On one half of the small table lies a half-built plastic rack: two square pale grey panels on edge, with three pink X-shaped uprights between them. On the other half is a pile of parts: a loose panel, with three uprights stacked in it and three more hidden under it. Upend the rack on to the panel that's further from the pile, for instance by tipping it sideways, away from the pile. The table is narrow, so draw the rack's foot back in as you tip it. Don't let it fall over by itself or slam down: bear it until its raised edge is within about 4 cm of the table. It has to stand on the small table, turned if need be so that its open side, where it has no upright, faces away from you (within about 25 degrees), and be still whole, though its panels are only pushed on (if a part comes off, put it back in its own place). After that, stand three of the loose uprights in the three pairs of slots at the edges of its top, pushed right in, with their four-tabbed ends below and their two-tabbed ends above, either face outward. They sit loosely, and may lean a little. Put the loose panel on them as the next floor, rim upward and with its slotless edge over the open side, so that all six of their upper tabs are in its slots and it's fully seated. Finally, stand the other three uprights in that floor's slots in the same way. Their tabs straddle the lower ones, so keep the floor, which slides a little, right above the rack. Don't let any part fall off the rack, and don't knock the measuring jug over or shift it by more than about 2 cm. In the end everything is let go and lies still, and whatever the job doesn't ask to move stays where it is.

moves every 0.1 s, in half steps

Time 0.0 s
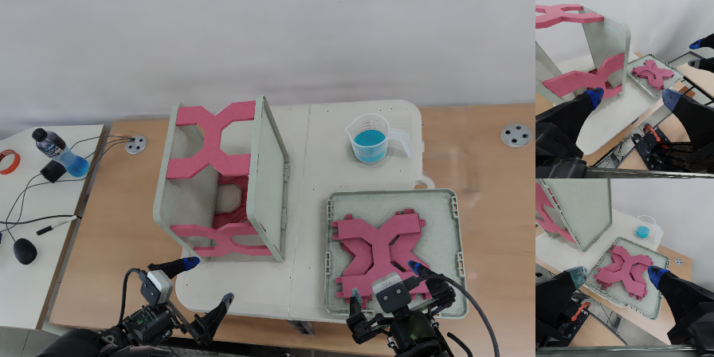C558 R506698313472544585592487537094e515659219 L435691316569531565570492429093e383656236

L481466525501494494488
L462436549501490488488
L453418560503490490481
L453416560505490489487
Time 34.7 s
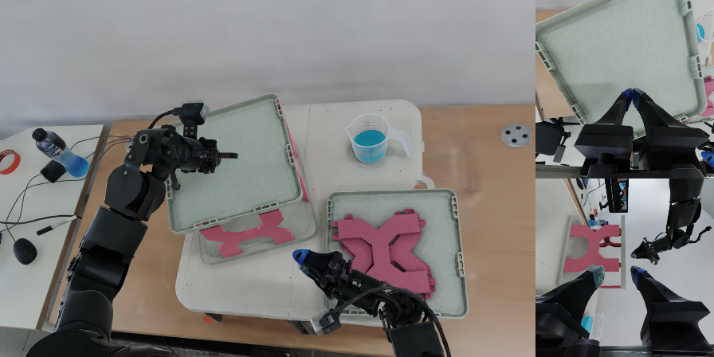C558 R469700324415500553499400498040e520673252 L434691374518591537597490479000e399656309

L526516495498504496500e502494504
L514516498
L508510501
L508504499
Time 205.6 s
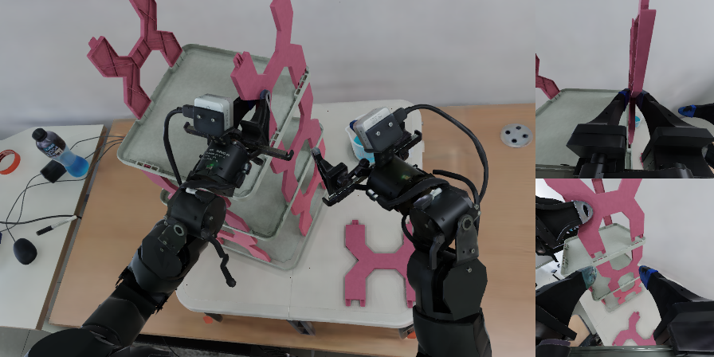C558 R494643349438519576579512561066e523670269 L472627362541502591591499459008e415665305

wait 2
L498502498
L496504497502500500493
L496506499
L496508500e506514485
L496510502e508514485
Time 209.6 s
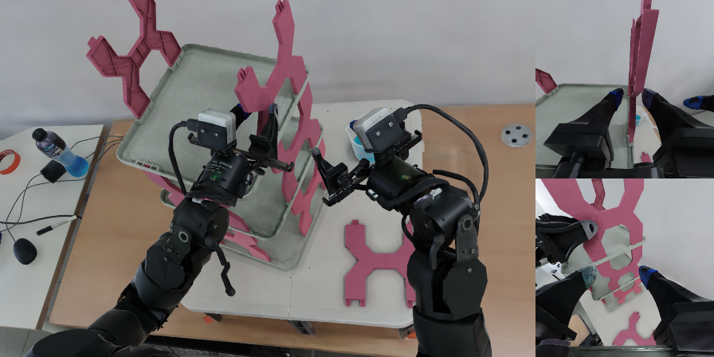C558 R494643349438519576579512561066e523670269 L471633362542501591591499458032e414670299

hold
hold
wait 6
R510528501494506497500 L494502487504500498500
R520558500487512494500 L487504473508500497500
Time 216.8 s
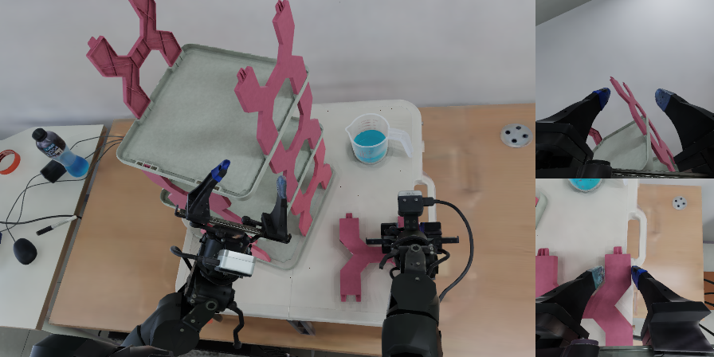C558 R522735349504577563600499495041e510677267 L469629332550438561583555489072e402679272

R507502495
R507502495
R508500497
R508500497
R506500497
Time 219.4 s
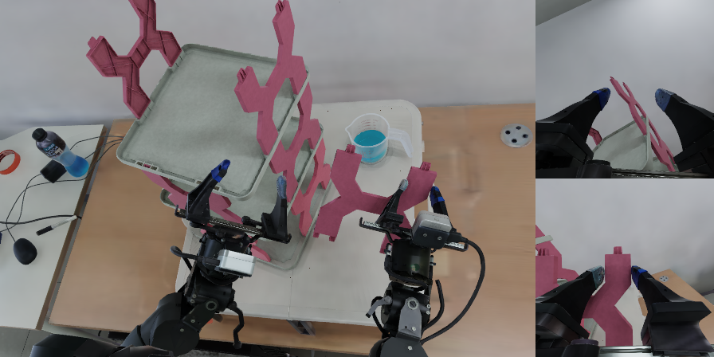C558 R525674343526492596593530478041e498679242 L469629332550438561583555489072e402679272

R487418479539512505490e489498489
R485416474537512506490e495498489
R476412471537510504490
R478408468537512504490
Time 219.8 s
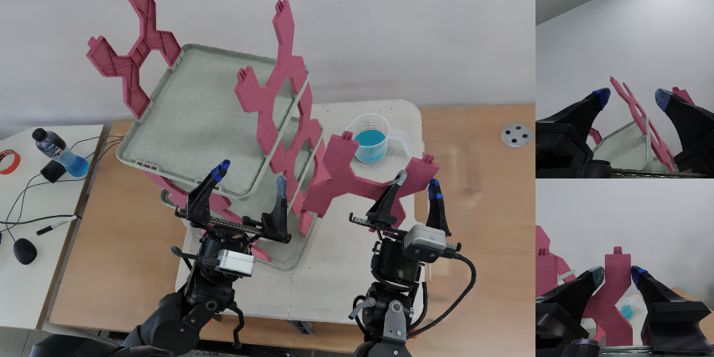C558 R523657337535468588590538478041e495679241 L469629332550438561583555489072e402679272

R476408467537512506490
R476406467539512505490e500502504
R478406466539512503490e511504511
R472404469538510501490
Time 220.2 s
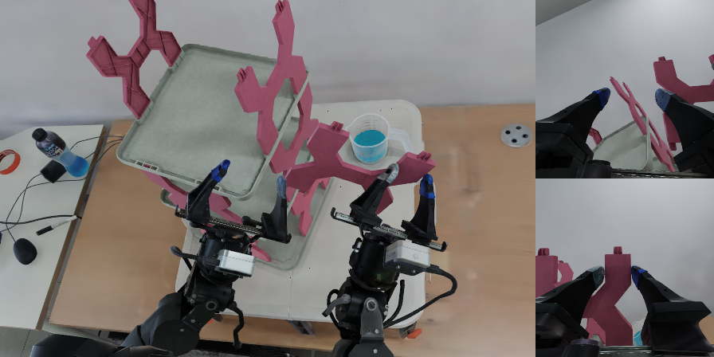C558 R519640330544449574586546480041e493679242 L469629332550438561583555489072e402679272

R476402467539512503490
R478402466539512505490e499508542
R479402464541512503490e510508551
R473398465540510501490
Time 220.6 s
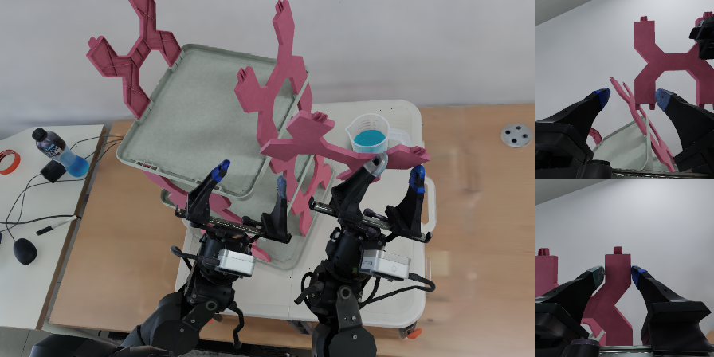C558 R515622324552434554584552484041e492681249 L469629332550438561583555489072e402679272

R483436478526506501490
R493474491512500502490e502502520
R498496498
R498496498
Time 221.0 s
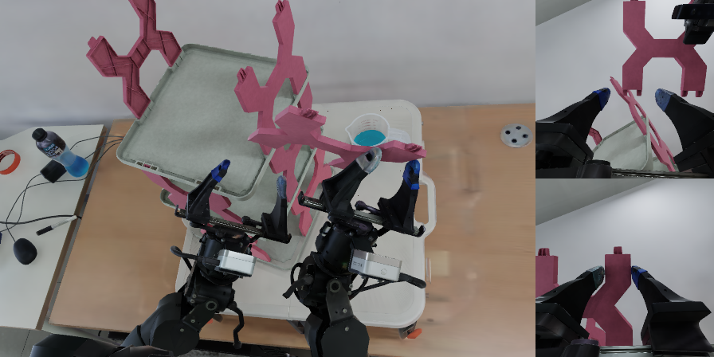C558 R514617322553431549583554487041e492681253 L469629332550438561583555489072e402679272

R498496498
R498494498
R500496498
hold
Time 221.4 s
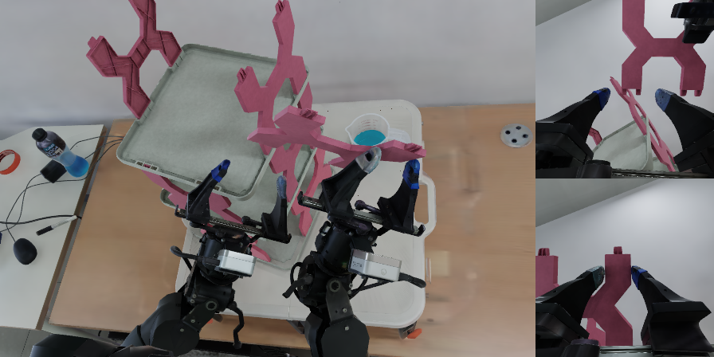C558 R514616322553430548583554488041e492681254 L469629332550438561583555489072e403679272

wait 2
L509488509
L519476520
L521468524
L521468524500500498500
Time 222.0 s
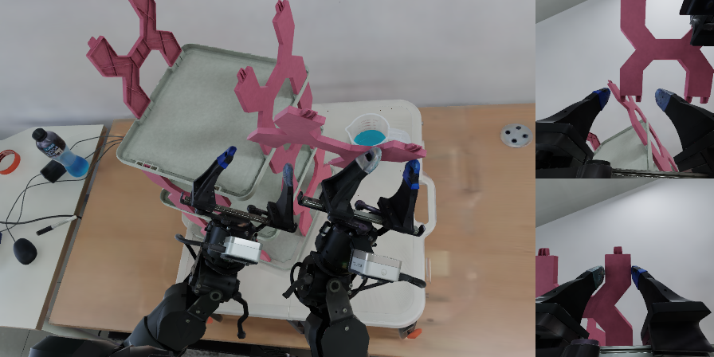C558 R514616322553430548583554488041e492681254 L472625335550439562582555488072e407679276

L519472524
L517472522
L510484515500500500460
L503492506500500500460
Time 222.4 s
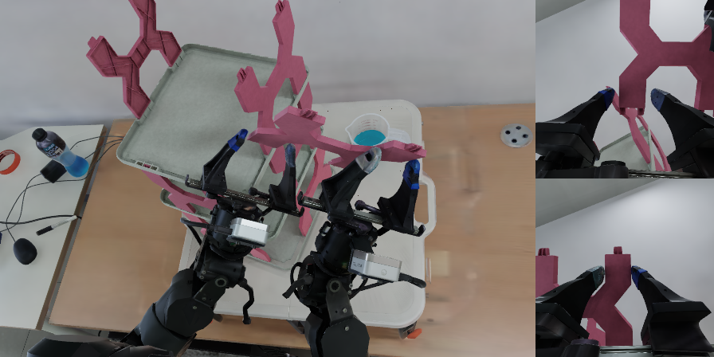C558 R514616322553430548583554487041e492681254 L475621338550439561583555488049e411679280

L500500502500500500460
L500500502500500500460
L500500502500500500460
L500500502500500500460
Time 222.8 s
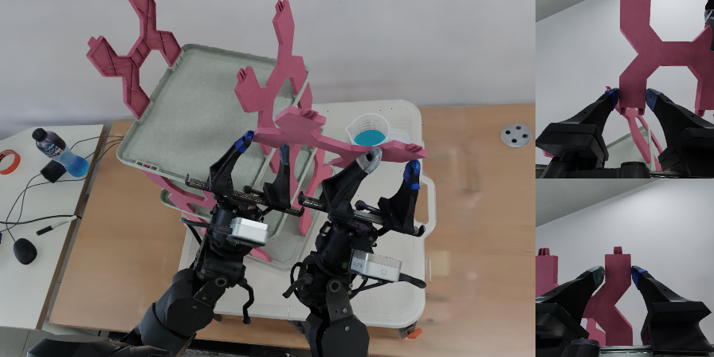C558 R514616322553430548583555487041e492681254 L475621338550439561582555488041e411679281

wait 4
R498500500500500500526
R498500500500500500526
R500500500500500500522
R500500500500500500505
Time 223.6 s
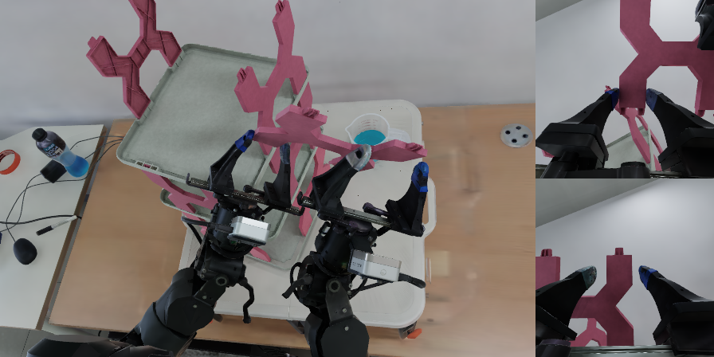C558 R514616322553430548583554488065e492681254 L475621339550439562582555488041e411679281

hold
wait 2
R496506497
R491514493
R476532483498500498500
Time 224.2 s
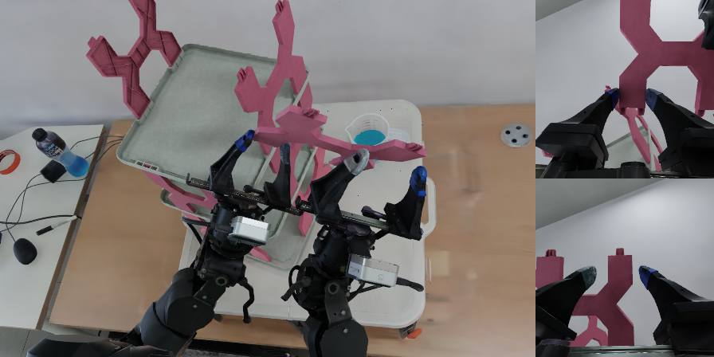C558 R512617320553429546583554488066e492681252 L475621339550439562582555488041e411679281

R463548474e508494449
R470542484496498499500e513494462
R470528500492494487500 L482504504496500497490e477496507
R468518504491494477500 L465508508491502491490e466494500
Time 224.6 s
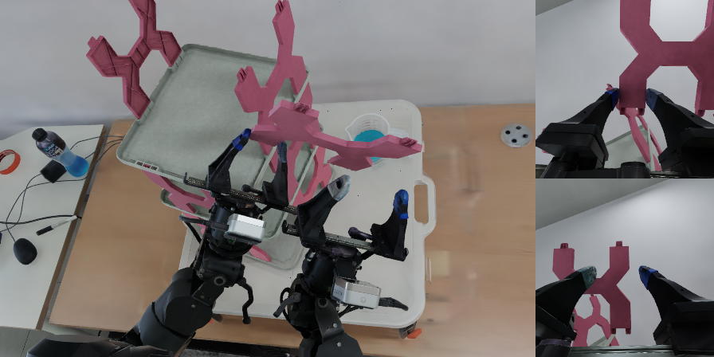C558 R506623317549427548586550488066e494680245 L473621339548439563584552486041e410678281

R463512511490492467500 L457512509493502495490
R464506517489490463500 L455514512493502495490
R466502518489490461500 L453516512493502495490
R466502518487492461500 L453514510493502495490
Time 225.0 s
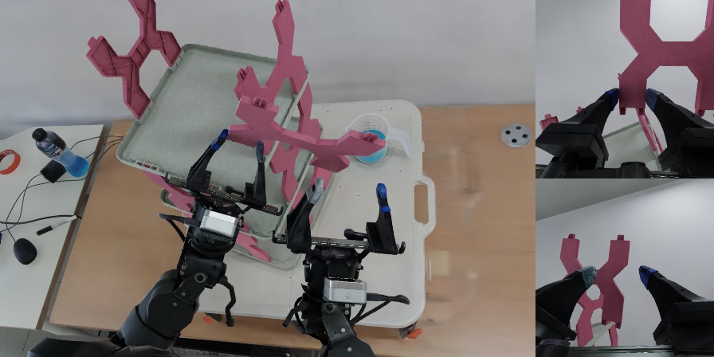C558 R499623319526421556596526492066e502679243 L465623342546439565587545480041e404678279

R468500518489492461500 L453514512491502495490
R468498516489490463500 L455514512491502495490
R468498516491492461500 L455514510493502495490
R468496516493492461500 L455516510493504495490
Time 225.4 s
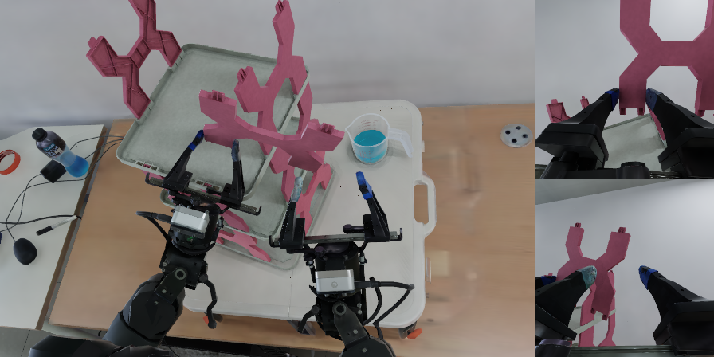C558 R492624323501422563600499497066e511676243 L456625344542440568590536476041e398677276

R468496516491492463500e537486507 L455514510492504497490
R467494514491492463500e535486508 L457514511492502497490
R469494514491492463500 L457512509494502497490
R470494516493492461500 L457514509491504495490
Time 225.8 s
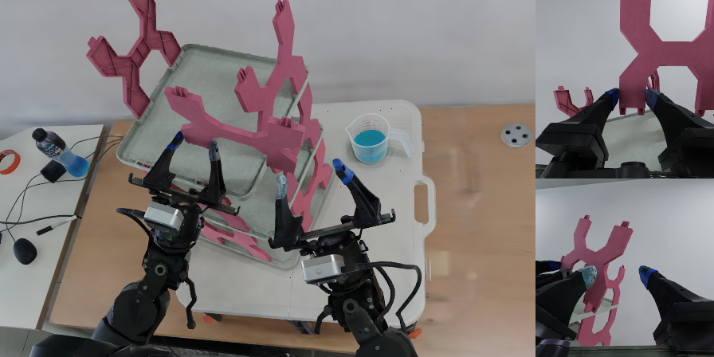C558 R486624326477430567596474505066e519673245 L447627346541442571591528471041e394675273

R467496514493490461500 L457514509492502497490
R467494514493490461500 L457512509494502497490
R469494514493492461500 L459512509493504495490
R469494514493492463500 L457514511491504495490
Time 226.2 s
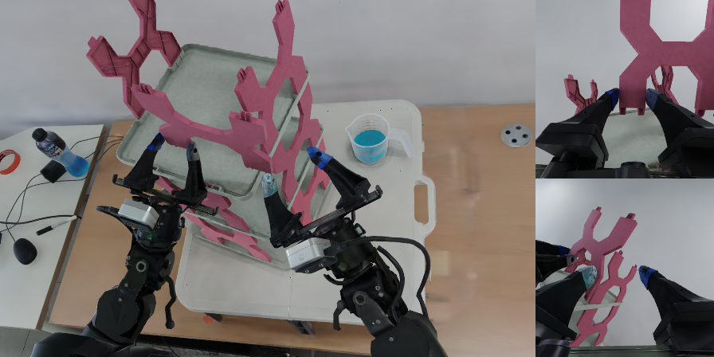C558 R479624329455444569585450514066e527668250 L439628348538443573592520467041e390674270

R469494514493492463500 L457516511490504497490
R469494514493492463500 L457514511492502497490
R469492514493492463500 L457514511492502497490e484490484
R469492514493492463500 L457514511492504497490
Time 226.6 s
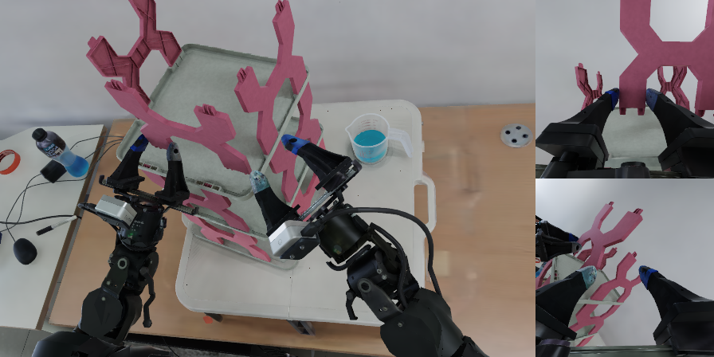C558 R473623332438462569568430523066e533664257 L430630350537446575592512463041e387672267

R469492514493490463500 L455512512491504495490
R469492514495490462500 L457512511492502497490
R472492516495492462500 L457512511492502497490
R472494518493492463500 L457512511491504495490
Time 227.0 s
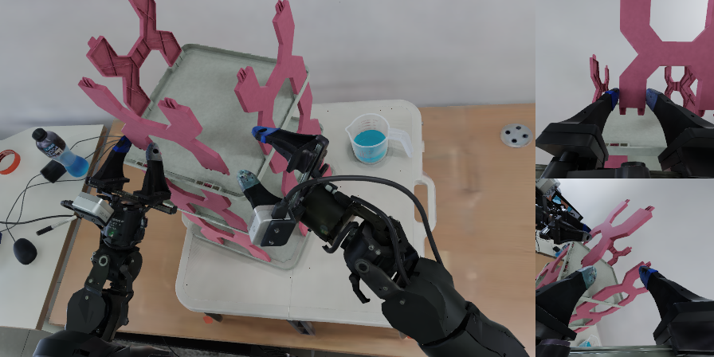C558 R466623334426485565545416532066e535658267 L422632353535448578592503460041e384670264

R472492518494492465500 L461516511492504497490
R474490515496494468500 L469518510494502499490
R481488510499494478500 L479514507
R487490508498496486500e511460527 L490516503
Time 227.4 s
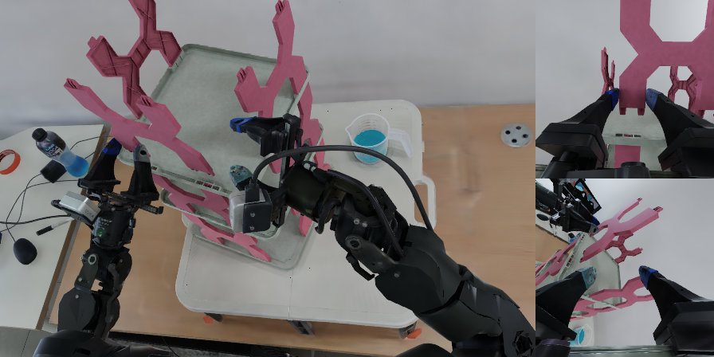C558 R462622336421502561526411537066e535653277 L416635354534449579591498459041e383669263

R491496509497498488500e514458518 L498518500499502504490
R495500509498500486500 L500520500
R495498509499500488500 L502520500
R493498507497498490500 L502520502
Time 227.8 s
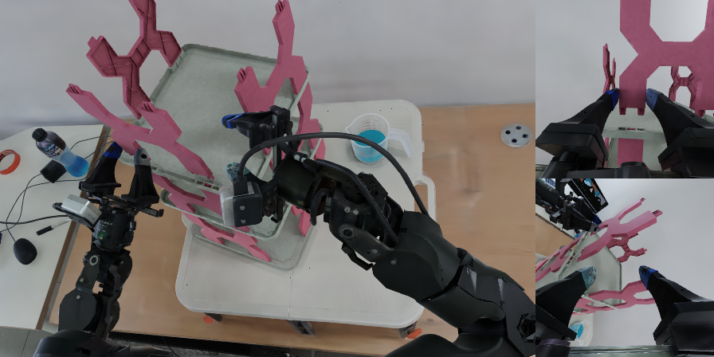C558 R460622338421510560518410539066e537647281 L415638354535450579591499459041e383669263

R493496505497498490500e510462513 L502520502
R493496505499498492500e513458508 L502518500
R501498506501500494500 L502510500
R502498504 L502506500
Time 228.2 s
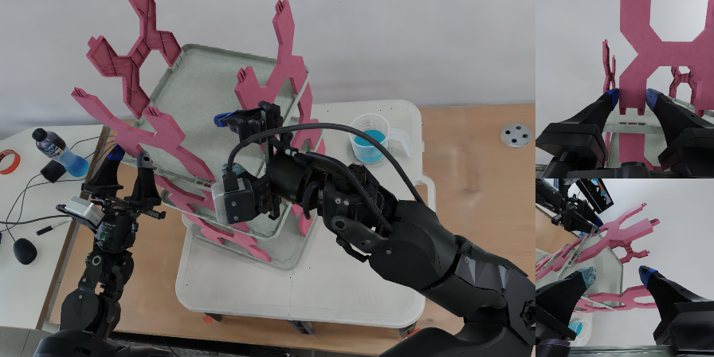C558 R458622338420515559513409540066e538642283 L415640355535450579591500459041e383669263

R502500504 L502504500
R502500504 L502504500
R502500504 L504504498
hold
